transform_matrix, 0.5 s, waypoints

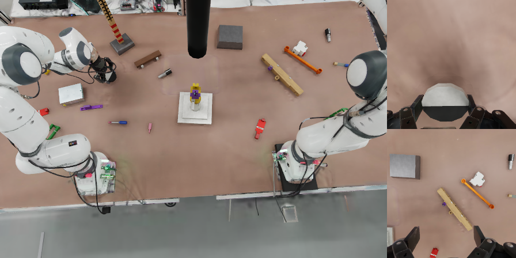R 573 -532 459, -1 0 -100, -4 -100 0, 83. L 510 460 37, -11 -23 -97, 93 -37 -2, 68. Camera -177 11 1164, 29 -1 -96, -6 -100 0
right matrix: 0.999 -0.036 -0.010 0.573 -0.036 -0.999 0.000 -0.532 -0.010 0.000 -1.000 0.459; gripper: 0.083
left matrix: 0.359 0.927 -0.110 0.510 0.899 -0.375 -0.227 0.460 -0.252 -0.017 -0.968 0.037; gripper: 0.068

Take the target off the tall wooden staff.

left matrix: 0.326 0.942 -0.084 0.518 0.907 -0.337 -0.252 0.459 -0.266 0.006 -0.964 0.035; gripper: 0.028
